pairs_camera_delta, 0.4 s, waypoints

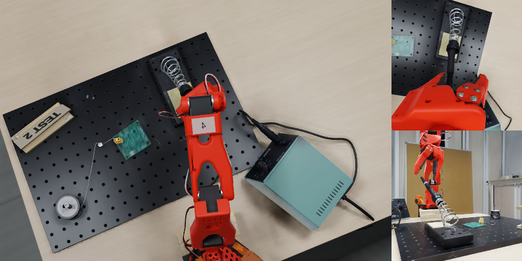R 10 -49 926, -3 -2 100, 80 -60 1, 47. Camera 1044, 0 -23 -97

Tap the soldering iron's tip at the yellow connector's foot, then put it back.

position x=+2 y=+0 z=-18 rotation rx=+3.4 ry=-0.3 rz=-0.5 grip=+1
